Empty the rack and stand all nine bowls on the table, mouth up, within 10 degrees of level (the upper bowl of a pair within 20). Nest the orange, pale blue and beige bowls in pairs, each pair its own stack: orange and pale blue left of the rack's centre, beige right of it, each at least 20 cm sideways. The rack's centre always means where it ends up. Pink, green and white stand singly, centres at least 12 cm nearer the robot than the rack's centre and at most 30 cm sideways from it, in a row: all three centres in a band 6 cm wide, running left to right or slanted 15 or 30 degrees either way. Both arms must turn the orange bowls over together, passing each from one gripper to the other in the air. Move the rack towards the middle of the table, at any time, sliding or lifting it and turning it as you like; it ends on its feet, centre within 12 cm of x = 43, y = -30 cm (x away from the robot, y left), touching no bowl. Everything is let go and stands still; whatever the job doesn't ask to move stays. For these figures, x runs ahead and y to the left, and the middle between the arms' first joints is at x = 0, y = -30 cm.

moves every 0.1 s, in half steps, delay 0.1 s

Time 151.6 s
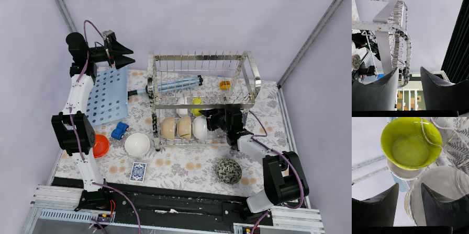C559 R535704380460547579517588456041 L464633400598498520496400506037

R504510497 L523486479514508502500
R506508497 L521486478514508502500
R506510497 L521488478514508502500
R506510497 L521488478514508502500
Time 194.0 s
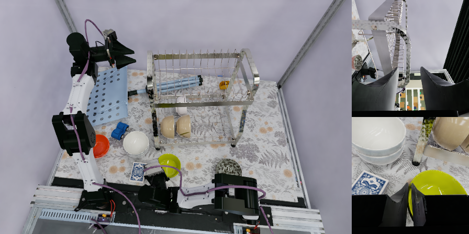C559 R482719324477522595595485527008 L465633400598497519497400502037

R518524500502504482493 L510494485504504502500
R518524500502504482493 L510494485504504502500
R518524502502504482493 L510496485504504502500
R518524502502504482493 L510490483506506501500
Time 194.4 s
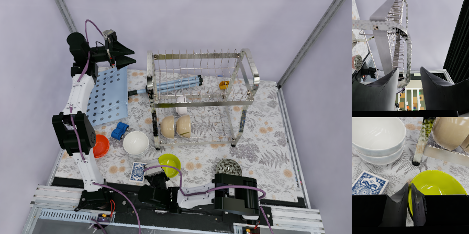C559 R482719324477522595595485527008 L465633400598498519497400503037

R518524502502504482493 L510486483508506501500
R518524500502504482493 L510486483508506501500
R518524502502504482493 L510490483508504501500
R518522502502504484493 L510490483506504501500
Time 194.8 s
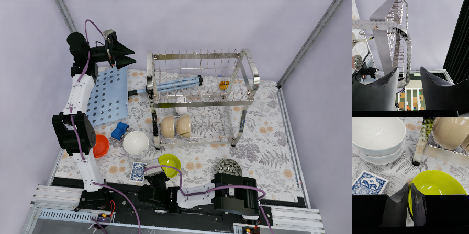C559 R482719324477522595595484527008 L465633400598497519497400503037

R518518502502504484493 L510490483506506501500
R516516502502504484493 L510490485506506501500
R516516502502504484493 L510492485506504501500
R516516502502504484493 L510494485506504501500
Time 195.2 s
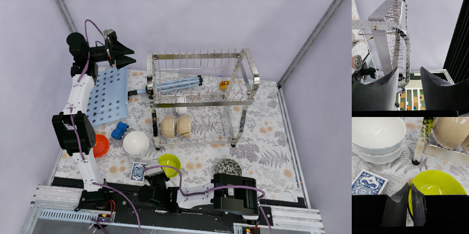C559 R482720324477522595595484527008 L465633400598497519497400502037

R516516502502504484493 L510494485504504502500
R516516502502504484493 L510494485504504502500
R514514502502504486493 L510494485504506502500
R510508501501502490493 L510490483506506501500
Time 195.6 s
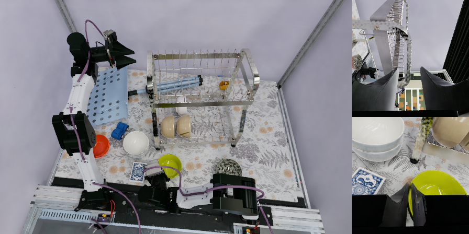C559 R483721324479523595594480526008 L465633400598498519497400504037

R504500500 L510486483510506501500
R500494502 L510486483510506501500
R500494502 L510490483508504501500
R500494502 L510490483506506501500
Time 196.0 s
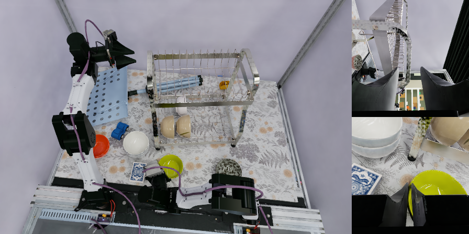C559 R484723324480524595594477526008 L465633400598497519497400503037

R498494500 L510490485506504501500
R498494500 L510492485506504501500
R498494500 L510492485506504501500
R500494502 L510492485504506500500
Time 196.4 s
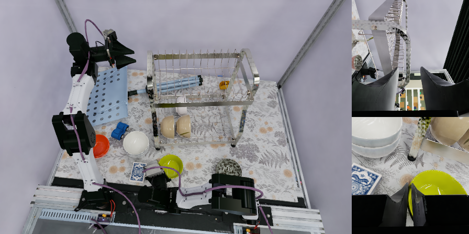C559 R484723324480524595594477526008 L465633400598497519497400502037

R500494502502502502521 L510492485504504500500
R500494502502502502521 L510494485504504502500
R498494502502502502519 L510496485504504502500
R496496500 L510494485504504502500
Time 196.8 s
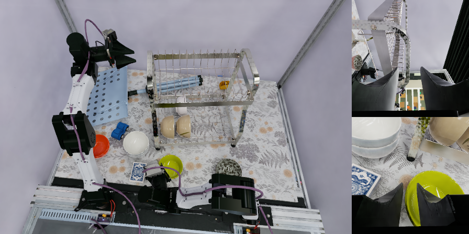C559 R484722325481523595594477525027 L465633400598497519497400503037

R496496500 L510490483508504501500
R494496499 L510486483508506501500
R494496501 L510486483510506501500
R496470500498498498500 L510488483508506501500
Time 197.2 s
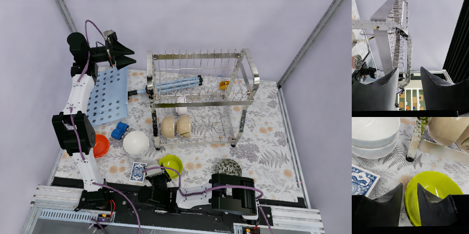C559 R485722325481523595594477524028 L465633400598498519497400503037

R496442500499498496500 L510488483508506501500
R498414504494498503500 L510490483506504501500
R499390508490498513500 L510490485506504501500
R535398525482500530505 L510492485506506501500
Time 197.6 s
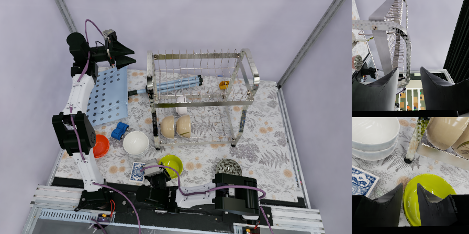C559 R485717325482524595593474524028 L465633400598497519497400502037

R569424543473502539505 L510492485504506500500
R596442567468504559508 L510492485504504500500
R603454575467502572505 L510494485504504502500
R600464571469500583507 L510496485504504502500
